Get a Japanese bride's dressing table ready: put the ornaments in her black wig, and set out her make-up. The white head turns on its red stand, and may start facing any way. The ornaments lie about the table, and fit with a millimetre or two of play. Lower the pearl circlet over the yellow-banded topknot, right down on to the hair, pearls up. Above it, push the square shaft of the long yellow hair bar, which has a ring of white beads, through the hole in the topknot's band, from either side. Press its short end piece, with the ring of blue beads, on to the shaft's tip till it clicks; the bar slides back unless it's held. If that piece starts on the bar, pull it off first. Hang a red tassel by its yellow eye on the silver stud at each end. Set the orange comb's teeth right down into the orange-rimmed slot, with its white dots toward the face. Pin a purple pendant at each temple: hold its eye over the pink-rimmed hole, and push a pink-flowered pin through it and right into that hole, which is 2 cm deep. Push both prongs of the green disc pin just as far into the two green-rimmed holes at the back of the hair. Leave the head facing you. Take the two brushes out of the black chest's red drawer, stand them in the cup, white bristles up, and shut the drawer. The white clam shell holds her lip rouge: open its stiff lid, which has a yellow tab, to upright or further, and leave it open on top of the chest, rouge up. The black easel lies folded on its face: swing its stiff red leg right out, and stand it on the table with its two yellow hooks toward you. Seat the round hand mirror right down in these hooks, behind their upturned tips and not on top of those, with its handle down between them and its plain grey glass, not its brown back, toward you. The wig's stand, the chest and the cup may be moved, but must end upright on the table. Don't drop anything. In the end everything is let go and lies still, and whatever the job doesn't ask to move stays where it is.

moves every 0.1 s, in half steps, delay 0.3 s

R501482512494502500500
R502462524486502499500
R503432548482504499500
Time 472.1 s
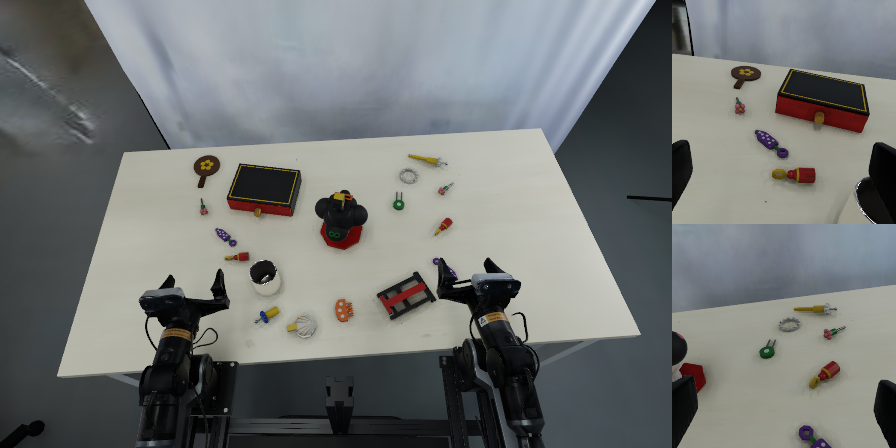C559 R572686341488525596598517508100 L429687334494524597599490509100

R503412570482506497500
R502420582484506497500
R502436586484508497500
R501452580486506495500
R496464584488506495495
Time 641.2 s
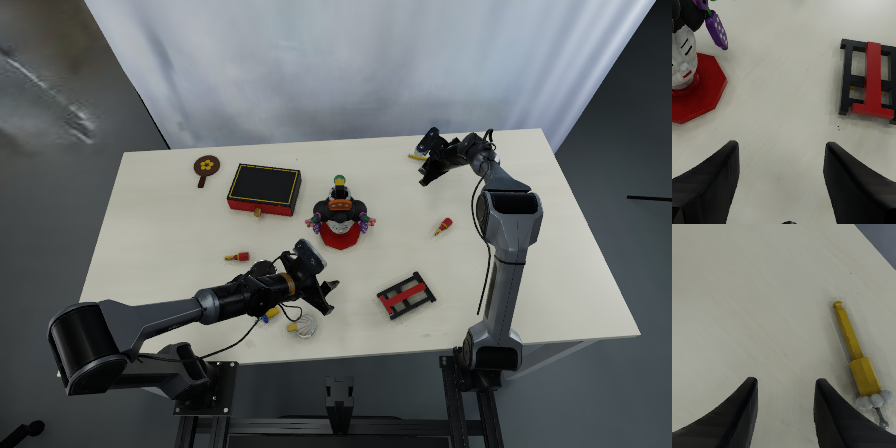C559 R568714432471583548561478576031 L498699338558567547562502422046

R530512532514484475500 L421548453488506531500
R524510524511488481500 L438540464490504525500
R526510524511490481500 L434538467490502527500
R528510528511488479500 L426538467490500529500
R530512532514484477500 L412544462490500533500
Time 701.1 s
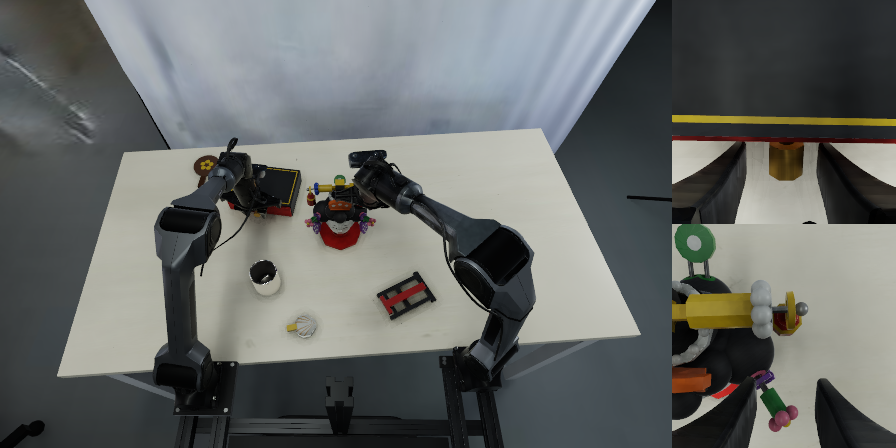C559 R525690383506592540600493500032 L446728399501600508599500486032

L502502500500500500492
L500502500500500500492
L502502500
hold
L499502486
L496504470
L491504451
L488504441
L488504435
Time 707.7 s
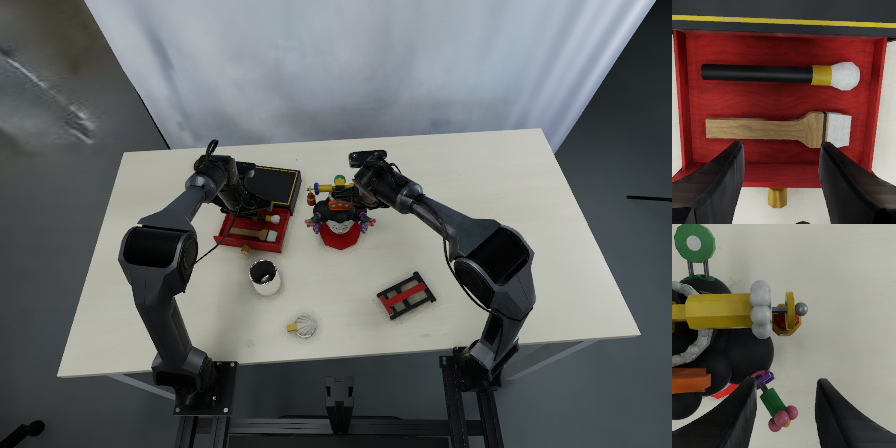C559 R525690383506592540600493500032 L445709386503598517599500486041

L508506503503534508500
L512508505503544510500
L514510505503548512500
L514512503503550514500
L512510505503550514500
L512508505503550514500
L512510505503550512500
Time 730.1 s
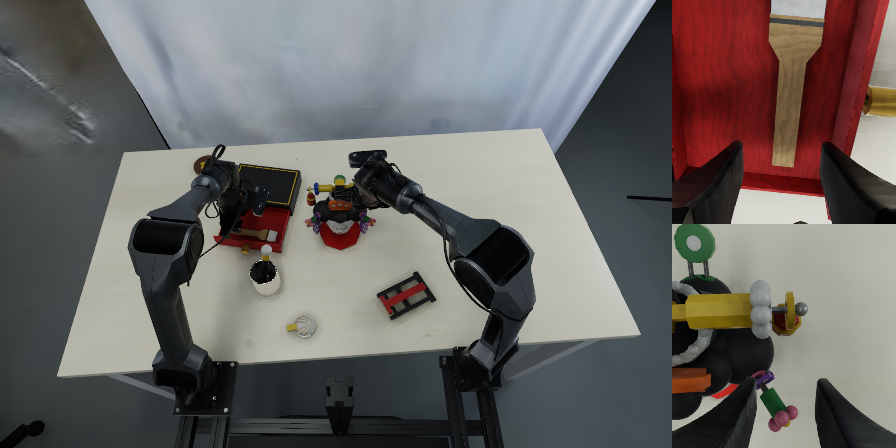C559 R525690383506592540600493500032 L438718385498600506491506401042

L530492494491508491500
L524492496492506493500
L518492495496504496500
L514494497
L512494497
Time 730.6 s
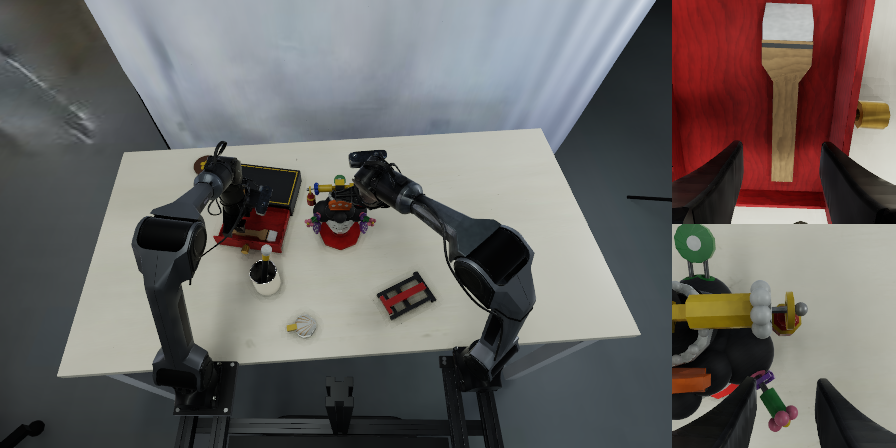C559 R525690383506592540600493500032 L441718385501600501486502401042

L512494497
L512494497
L510494499
L506494500
L502496500
hold
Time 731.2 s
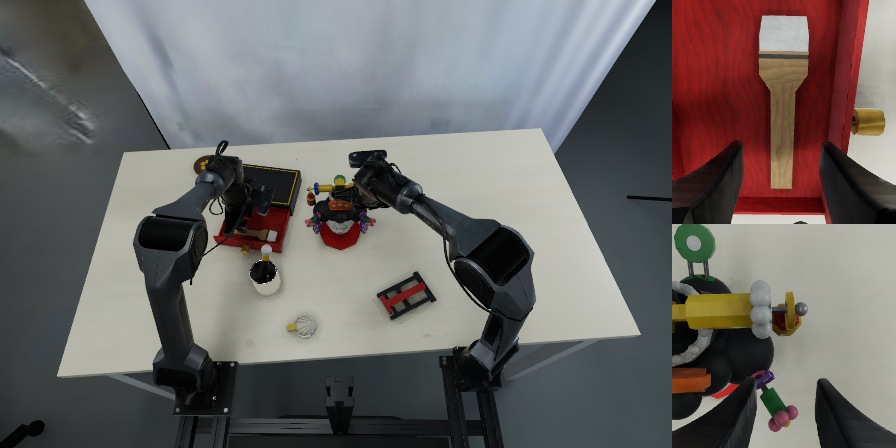C559 R525690383506592540600493500032 L442718384502600501485501401042

hold
L500512500
L502528500
L502544500498500498500
L502560498
L502560498498498500495
L500556498500498500495
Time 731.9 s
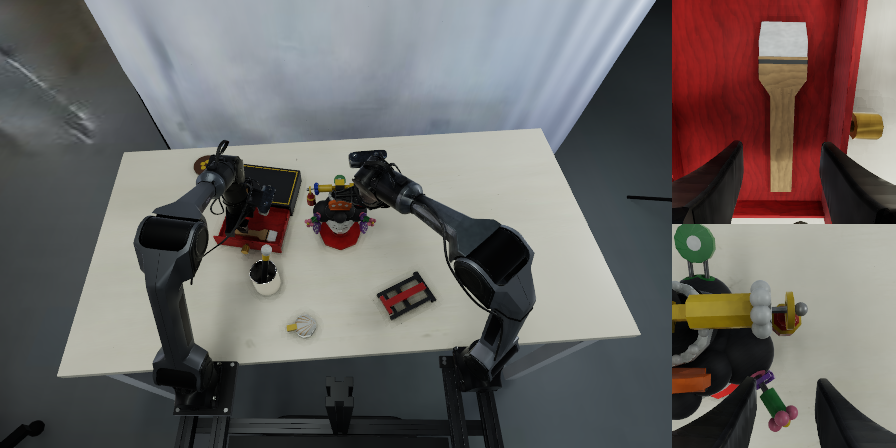C559 R525690383506592540600493500032 L443718384503600500485500401042

L500544500
L500536500
L500524498
L498518498
L498512496
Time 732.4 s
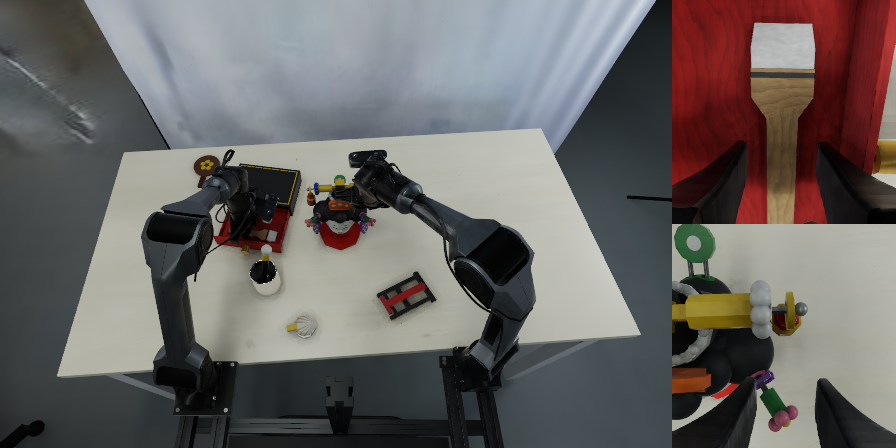C559 R525690383506592540600493500032 L444728384503600499485499401037

L498512496
L498512496500500500491
L498510498500500500491
L498508498500500500495
L500506498
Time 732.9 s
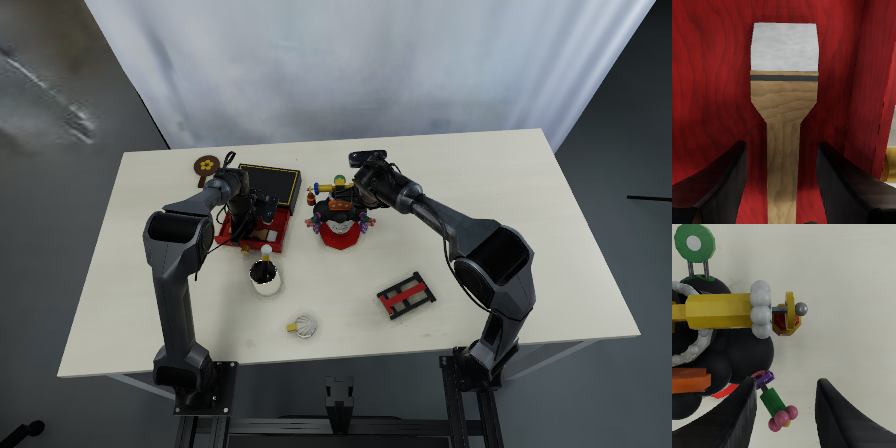C559 R525690383506592540600493500032 L444729384503600499485500401035

hold
hold
L500500500500500500479
L500500500500500500479
L500500500500500500491
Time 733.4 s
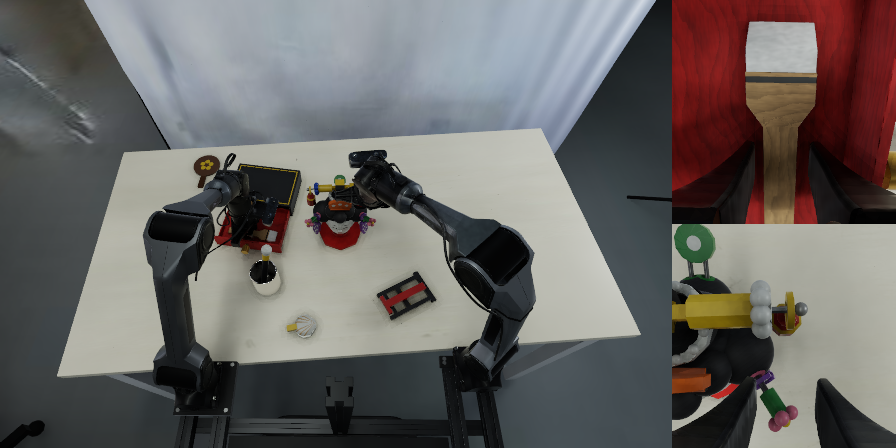C559 R525690383506592540600493500032 L444730384503600499485500401029

L500500500500500500492
L500500500500500500491
hold
hold
L498474500
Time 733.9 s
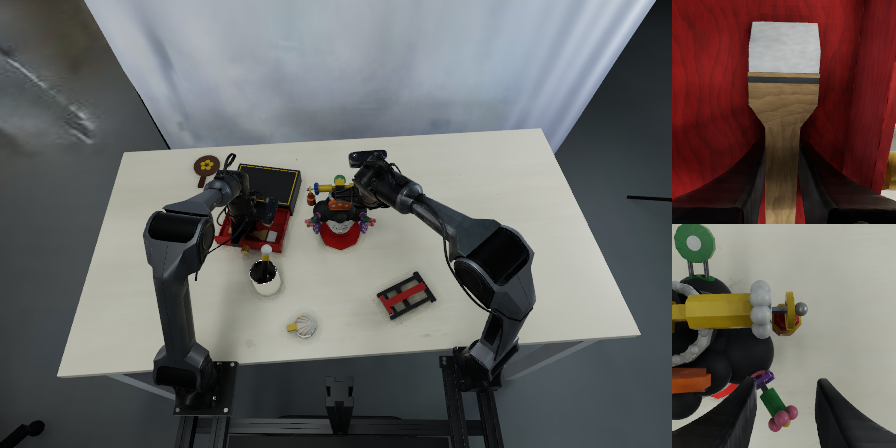C559 R525690383506592540600493500032 L444730384503600499485500401017

L496450500
L498428500
L498412502
L498432504
L498458504
L496476504
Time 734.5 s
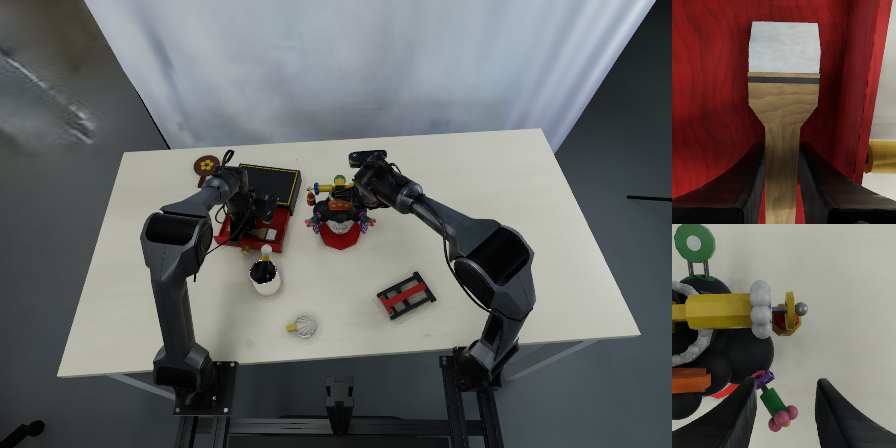C559 R525690383506592540600493500032 L444725383504600499485499401017

L496482504
L496482506
L496482506
L496484504
L496490502
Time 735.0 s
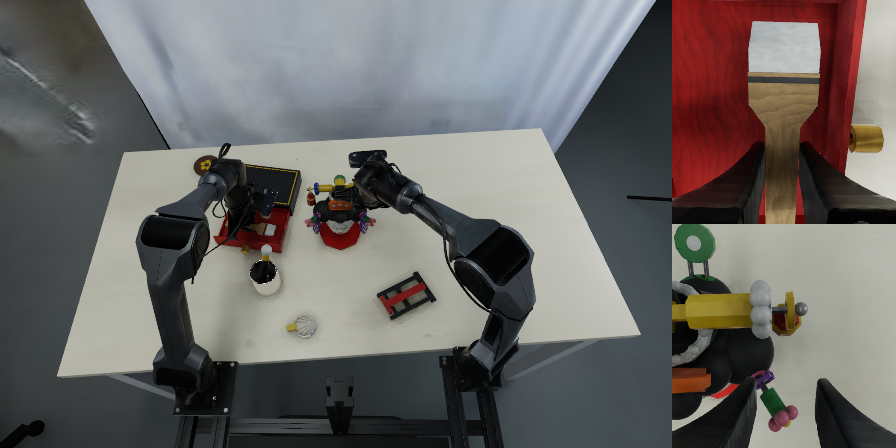C559 R525690383506592540600493500032 L444720384504600499484499401017

L496496502
hold
hold
hold
hold
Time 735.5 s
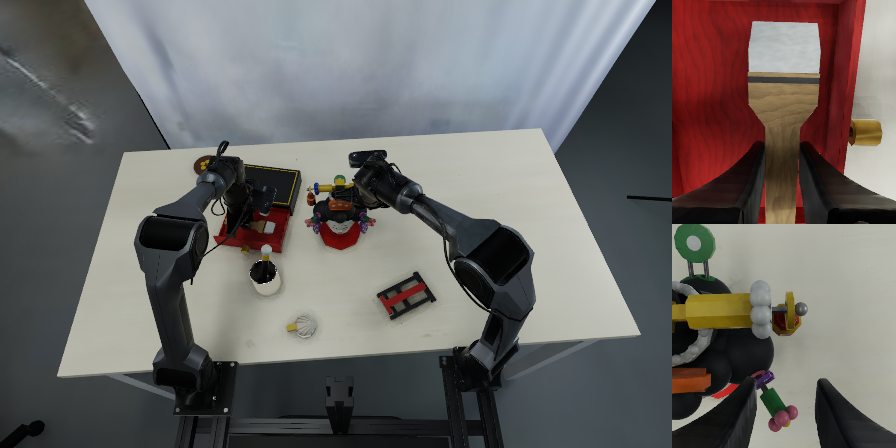C559 R525690383506592540600493500032 L444718384504600500485500401017

R486496495499504510500 L504486500506494506490
R473490490499508518500 L508470499513488511490
R457482485496512530505 L514452497525480514490
R441474482495514540505 L520444495533478516490
R433468479495516546505 L522438498539476513490
R429464479497516548500 L524434500543476509490
R429460479495516548500 L526432498544476505490
R429456479495516548500 L528432498546478501490
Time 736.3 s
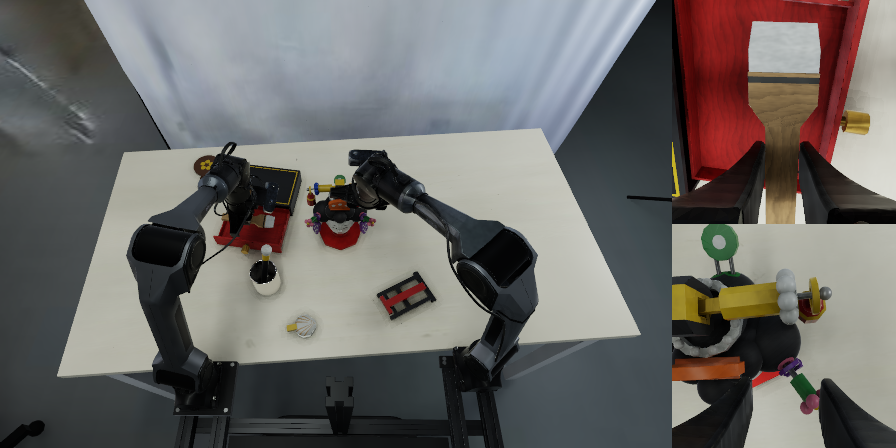C559 R518687380493593536599511491038 L446707383493599515496515401017

R431454479493516548505 L532430494546482495490
R431450479493516548505 L535430492547484489490
R433446477491516547500 L539430491547486483490
R433442477491516547500 L541430487547488481490
R435438478489516545500 L545430483546492477490
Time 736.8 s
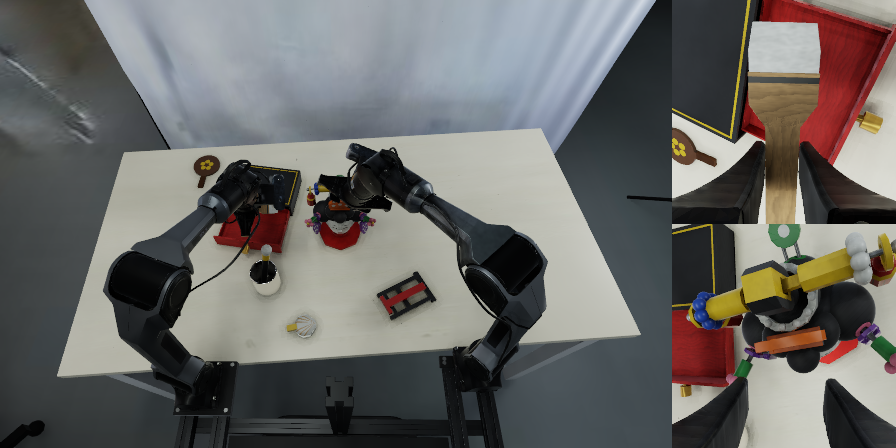C559 R507680376472589534590537478042 L450693382487590541508542410017

R437434478489514545500 L548432479544494473490
R441432476487514547506 L548434475540498469490
R443430476487514547506 L550436471538500465490
R447428476485514547505 L550438465537504462490
R449424477485514545500 L553440461535508460490
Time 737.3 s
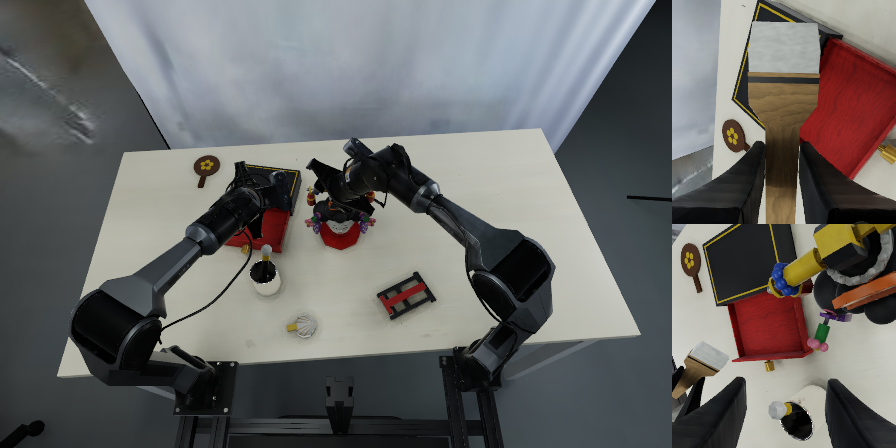C559 R495668372448579532570561462047 L458676378494572569524568431017

R457432479487512541500 L549448463529508464490
R463438481490510535500 L544458467522510467490
R475458488494506524500 L531478480513508479490
R482476495497502514500 L521494489507506488490
R488488497500500506500 L516502495502504494490
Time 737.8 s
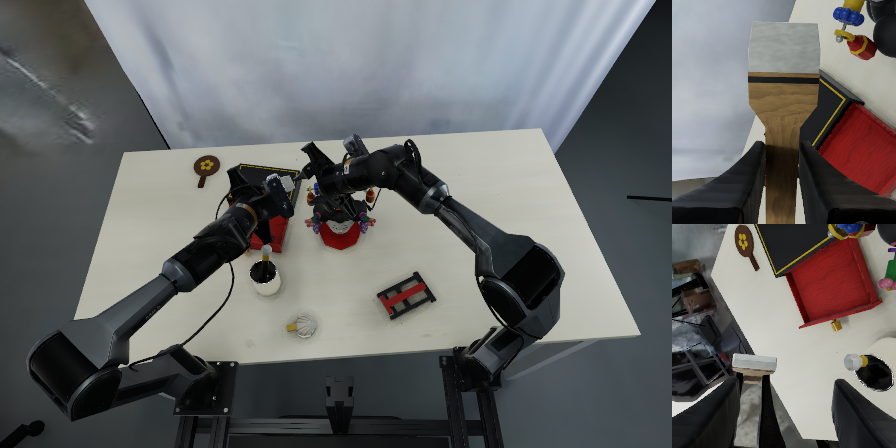C559 R487656368433567531548572450051 L465664371509555583539575446017

R492490499 L514506497
R492494499 L514506497
R492496499 L512506497
R494498500 L510504497
R496498500 L508502499
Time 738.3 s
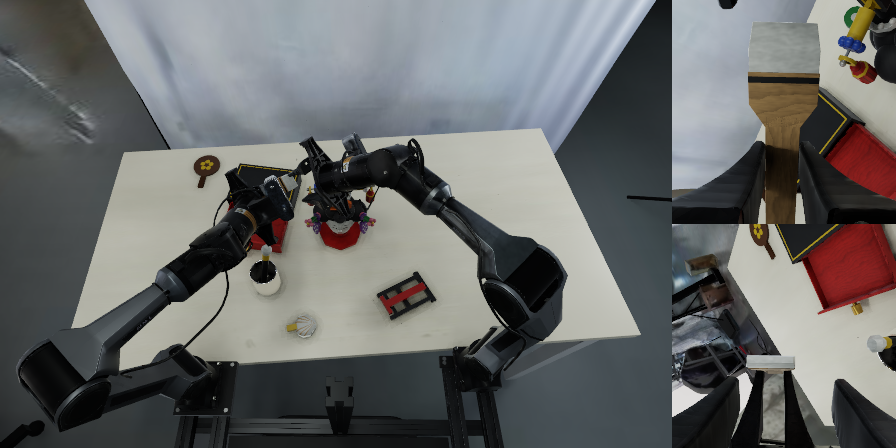C559 R485653367429563531543574448051 L467662370513550585543575449017

L504500500
hold
hold
hold
hold
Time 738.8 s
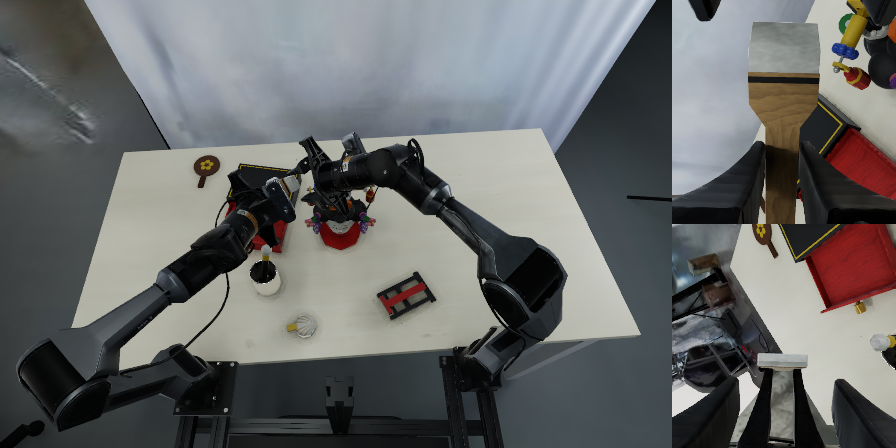C559 R485652367428562531542574448051 L468662369515550585543574449017

R485512507
R473518512
R469522514
R479516511
R485514509
R487512509
R487512509
